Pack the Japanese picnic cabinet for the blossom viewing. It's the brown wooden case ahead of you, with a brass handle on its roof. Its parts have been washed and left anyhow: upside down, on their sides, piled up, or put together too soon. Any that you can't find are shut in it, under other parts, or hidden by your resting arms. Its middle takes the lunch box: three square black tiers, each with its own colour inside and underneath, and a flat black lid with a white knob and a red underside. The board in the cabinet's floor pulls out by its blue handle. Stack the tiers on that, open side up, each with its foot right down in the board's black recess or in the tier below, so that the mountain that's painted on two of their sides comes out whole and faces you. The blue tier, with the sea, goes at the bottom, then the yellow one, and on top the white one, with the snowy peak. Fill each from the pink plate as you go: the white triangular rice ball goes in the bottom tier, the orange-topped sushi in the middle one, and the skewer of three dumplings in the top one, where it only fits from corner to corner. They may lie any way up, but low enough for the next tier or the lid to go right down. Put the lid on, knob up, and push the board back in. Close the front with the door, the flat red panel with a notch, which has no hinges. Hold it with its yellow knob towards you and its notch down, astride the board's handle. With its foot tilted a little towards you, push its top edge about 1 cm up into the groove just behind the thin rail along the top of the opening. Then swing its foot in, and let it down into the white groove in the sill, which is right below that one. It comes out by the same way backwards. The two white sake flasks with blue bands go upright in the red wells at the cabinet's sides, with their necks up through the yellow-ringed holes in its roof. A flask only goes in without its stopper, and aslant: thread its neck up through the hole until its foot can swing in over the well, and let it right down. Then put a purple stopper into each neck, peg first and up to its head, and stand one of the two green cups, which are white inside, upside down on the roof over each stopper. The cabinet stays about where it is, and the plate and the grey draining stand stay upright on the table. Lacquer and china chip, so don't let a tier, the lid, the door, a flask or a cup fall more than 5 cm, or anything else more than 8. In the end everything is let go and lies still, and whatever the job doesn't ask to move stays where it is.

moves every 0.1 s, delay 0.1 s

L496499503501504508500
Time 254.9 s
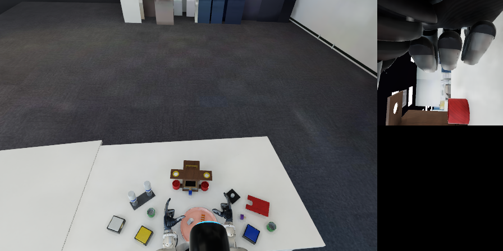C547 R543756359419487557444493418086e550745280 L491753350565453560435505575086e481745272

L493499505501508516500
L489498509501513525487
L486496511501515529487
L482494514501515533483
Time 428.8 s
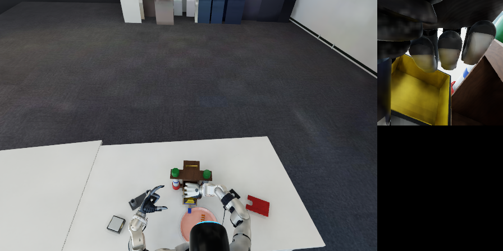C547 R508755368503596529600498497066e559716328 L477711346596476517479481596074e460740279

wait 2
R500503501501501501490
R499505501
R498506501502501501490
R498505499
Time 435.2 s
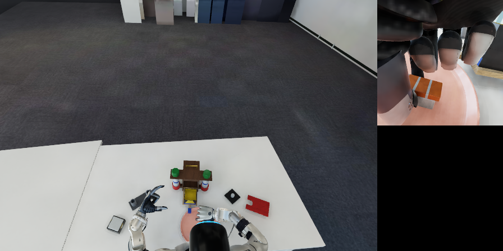C547 R524773342502600509598500482018e577728307 L477711345596476517479481596074e460740279

R501501499500500499485
R501499499
R500498499
R500498499
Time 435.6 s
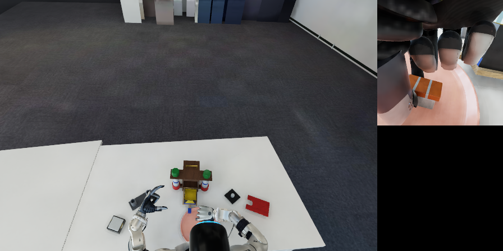C547 R524773342503600510598499483018e577728307 L477711345596476517479481596074e460740279

hold
hold
hold
hold
hold
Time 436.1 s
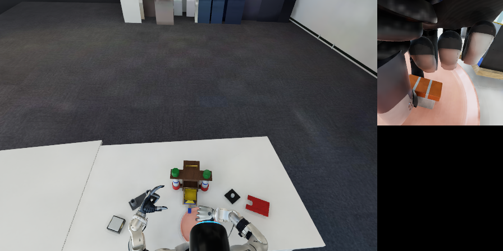C547 R524772342503599510598498483018e577728307 L477711345596476517479481596074e460740279

hold
hold
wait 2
R501495500
R501491500
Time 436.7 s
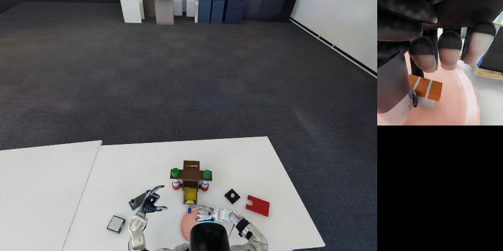C547 R524772342503600509598499482018e577728307 L477711345596476517479481596074e460740279

R500483500
R499477500
R497469506501504501490
R496464510501507502490
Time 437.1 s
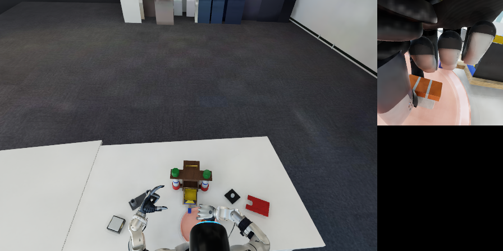C547 R525766342504600509598498482018e578726307 L477711345596476517479481596074e460740279

R492463525502517502490
R489464538502526502490
R483468543502528503490
R481472542501526502490
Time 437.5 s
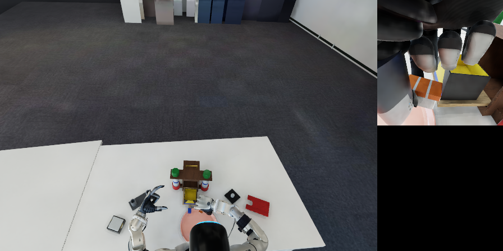C547 R521754351504599511592500462018e576726310 L477711345596476517479481596074e460740279

R479479538499523501490
R480486536498522499490
R484495529499519497490
R486501522499517497490
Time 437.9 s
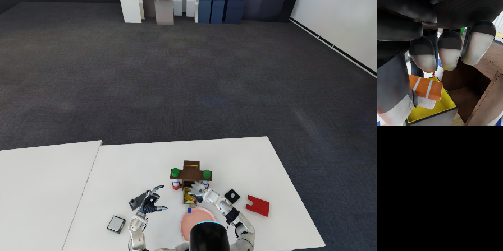C547 R512747363504600508579502439018e565727318 L477711345596476517479481596074e460740279

R490506515500512497490
R492508512501509497490
R496509509502505497490
R497509506502503498490
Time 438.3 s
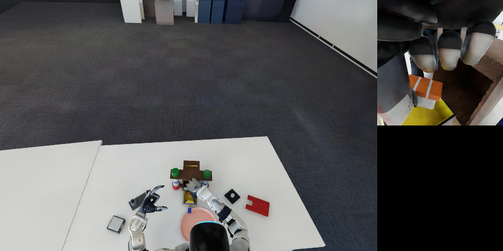C547 R508749367507600504570498429018e558728321 L477711345596476517479481596074e460740279

R497506504503501498490
R498505503
R498502502
R498500502
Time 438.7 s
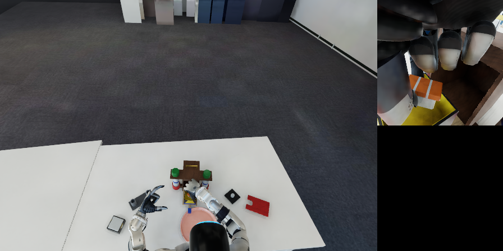C547 R508752368508600504568498427018e557729320 L477711345596476517479481596074e460740279

R497499502
R497498502
R498498502
R498498502
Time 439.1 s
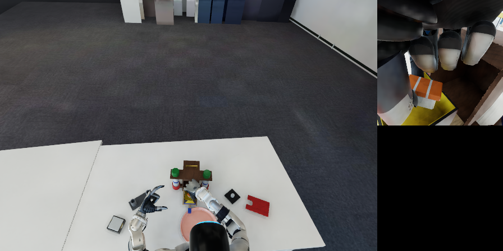C547 R508752368509600505568497427018e557729320 L477711345596476517479481596074e460740279

R498498501
R499498501
hold
hold
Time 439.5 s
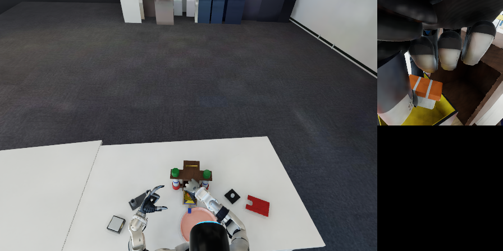C547 R508752369509599506569498427018e557729320 L477711345596476517479481596074e460740279

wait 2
R499503500
R499506500
R499508500
R501510499
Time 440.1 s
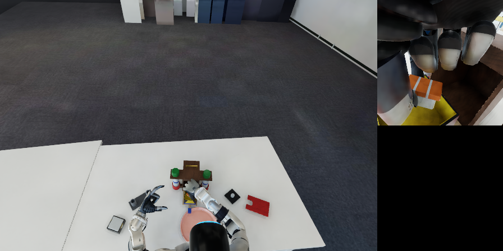C547 R507752369509599507569499428018e556729320 L477711345596476517479481596074e460740279

R501509499
R501509499
R501510499
R501511499
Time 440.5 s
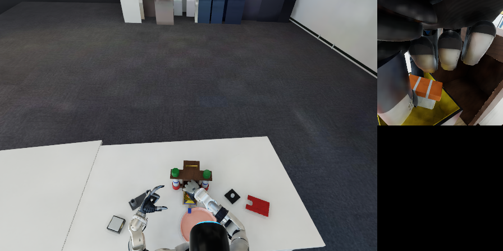C547 R507755369509599507569499428018e556729320 L477711345596476517479481596074e460740279

R501511499
R501508500
R501506499
R501504499
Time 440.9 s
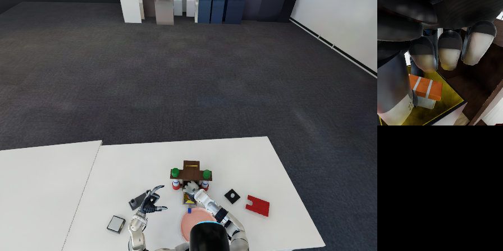C547 R507757369509599507569499427018e556730319 L477711345596476517479481596074e460740279

R501503499
R501503499
R500503499
R501503499
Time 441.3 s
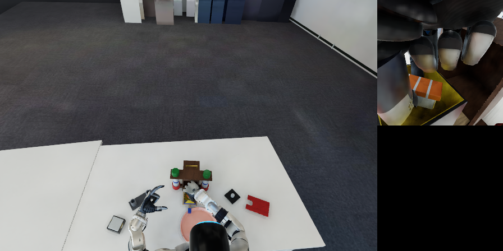C547 R507757369509599508569499427018e556730319 L477711345596476517479481596074e460740279

R501503499
R500500500500500500490
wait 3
R500500500500500500514 L492511501493495507500
R500500500500500500508 L484522502487490513500
R500496499 L473532503481485519500
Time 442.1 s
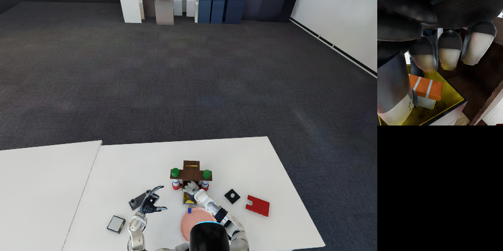C547 R507757369509599508569500427019e556730319 L476713345596481520477484596074e459739278

R501491497 L466535503479482521500
R501484496 L458536502478480522500
R501478496 L454536502479479522500
R501476495 L450537501479478521500
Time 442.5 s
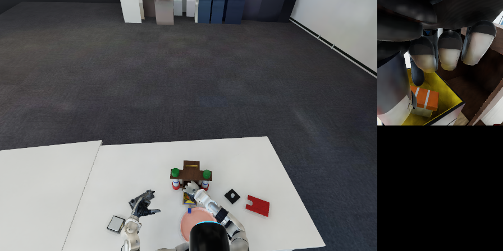C547 R507755368510599507569498428020e557730319 L465726345591513539460502592074e452733272

R500475495 L447539500479477521500
R504476495 L447541497478478520500
R507478495 L447541495478478520500
R516487495499498502500 L446539490476478520500
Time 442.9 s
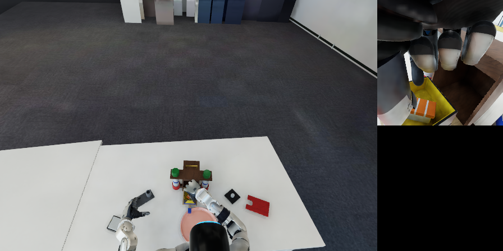C547 R509748366510599507569498427020e559729319 L448739344573546551438513577074e447727271

R524496494498497502500 L446537486475478520500
R535506491497497503500 L445530481476478521500
R539509488498497505500 L445526477476478522500
R540506489500499505500 L445518475478478523500
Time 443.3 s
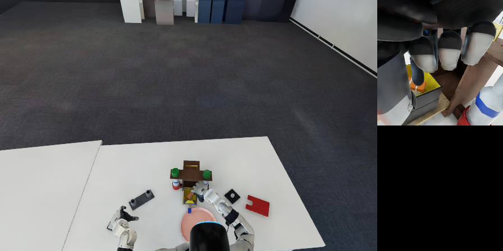C547 R520749363510599503569495428020e567728315 L431752339547575546419517556074e443721274

R536500490503501504500 L446513474480479523500
R527497493505501502500 L455510478484482520500
R520497495506500500500 L465509483488485518500
R510496499504499500500 L478508492493491512500
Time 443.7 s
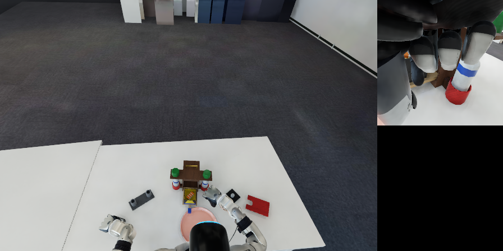C547 R533752359509600504568497427020e576728307 L416757331520592533406508534074e440717278

R505496501 L486507497496495508500
R501496502 L491504499499497505500
R501496502 L493499499500498504500
R501496502 L494496500501499503500
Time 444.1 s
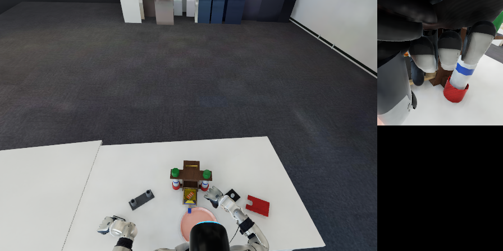C547 R535752359509599506569498428020e578728305 L413761330512595528404503529075e440719281

R501497502 L494495500501499503500
R500498501 L494495500501499503500
L494495501501499503500
L495496501
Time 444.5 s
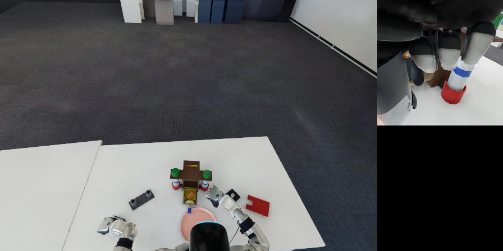C547 R535752359509599507569499428020e578727306 L413761330511595528404502529075e440719281

L497497500
L498497501
L499498501
hold
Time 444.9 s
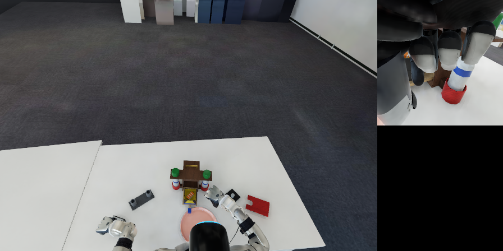C547 R535751359508599507569499428020e578727306 L412760330509595529404501528075e440719281

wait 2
L502508506
L504516512
L503522511
L502525506
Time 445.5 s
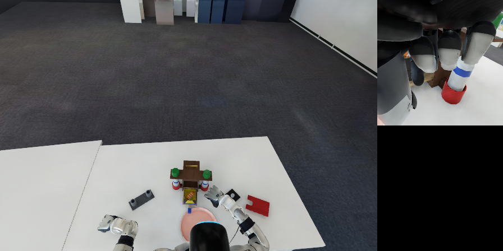C547 R535751359508599507569499428020e578727306 L413762333509595530404500528075e441721284

L500524501
L501522500
L500516500
L501512501
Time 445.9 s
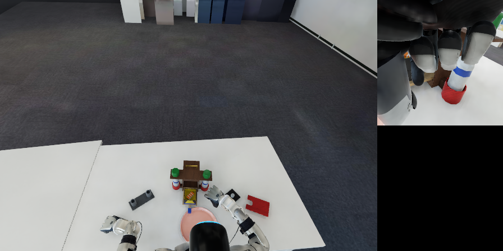C547 R535751359508599507569499428020e578727306 L413770334509595529404500527075e444726286

L501508501
L502507501
L502504501500501499460
L503503501500501499460
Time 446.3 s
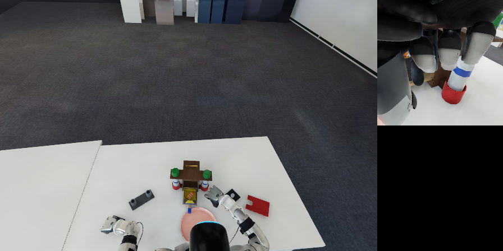C547 R535751359508599507569499428020e578727306 L412772334508595529404499528070e445727286

L504504500500501498460
L503503500500501499460
L503503500500501499460
L504502499
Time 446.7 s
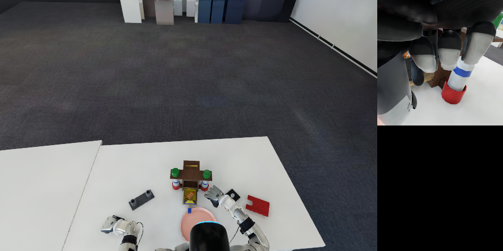C547 R535751359508599507569499428020e578727306 L412772334508595529404499528065e445727286

L503500499
L503500499
hold
hold
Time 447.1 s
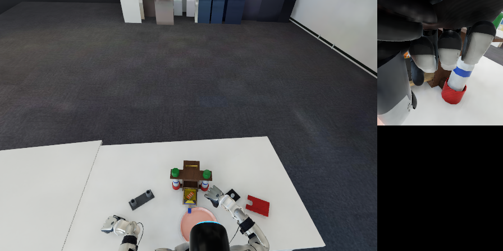C547 R535751359508599507569499428020e578727305 L413772334509595530404500529065e445727286

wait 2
R497490496505499509500 L500496499
R494481492510497518500 L500491499
R490475492515496526519 L500483500
R487472495518495529519 L499476501
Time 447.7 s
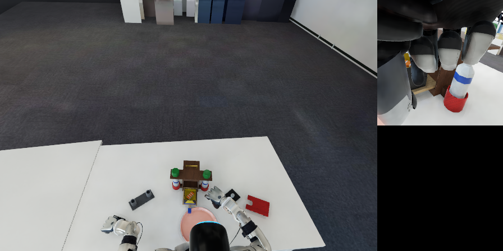C547 R534748358495599513569513429024e580728301 L413770334510595529404501529065e444726285

R488472496519495529526 L510479504503502495490
R488472494518495529520 L520484506505505489490
R490470490517495528528 L534492510509508481490
R492467487517495528521 L542495513511511478490
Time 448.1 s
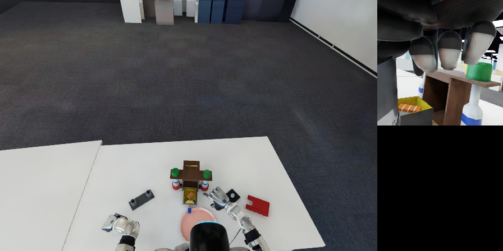C547 R530739356460586532561551439058e580731293 L418765334519593531406509532065e442723283

R492466484517496528509 L547496515513512476490
R489466483517497528500 L547495515514512476490
R485478488513498521500 L545491514515511477490
R481490493509498513500 L544488512515511477490
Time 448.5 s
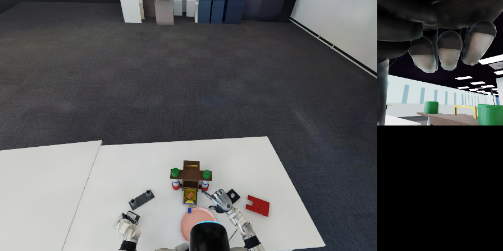C547 R527728352434560545540579453072e577734288 L434765338549578539416530546065e444725279

R482501496504498505500 L544484511516511477490
R485505498 L545482510516511477490
R491505498 L549479510517511474490
R495504498 L552477508517512471490
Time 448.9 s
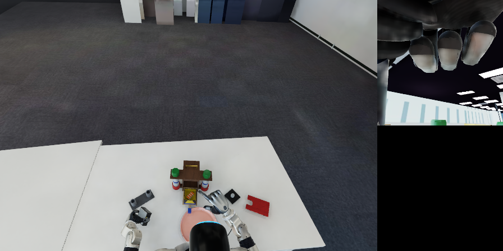C547 R522726351428551547534585459072e574737288 L450762341574552543434543562065e449730275

R497504498 L555476506516513469490
R497504498 L556475505514514468490
R497504497 L559475506513514467490
R497503497 L560475506512514466490
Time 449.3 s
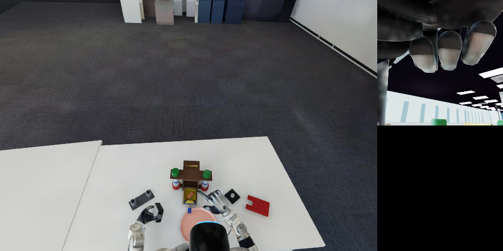C547 R522726351429552547534585459072e573737288 L469755344592513538461550578065e455736274

R497502498 L561475506510513466490
R498501498 L562474506509512467490
L561470507507510469490
L560468506506509471490
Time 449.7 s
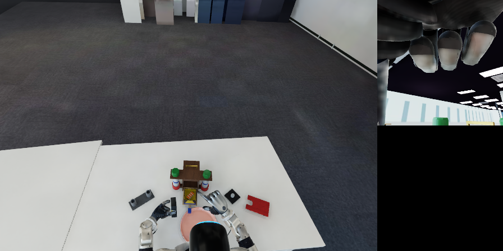C547 R521727351428552547534584458072e573737288 L489746348593472525492548587065e465742279

L554468504505508476490
L550469502504508479490
L538474500503507485490
L530478498502506489490
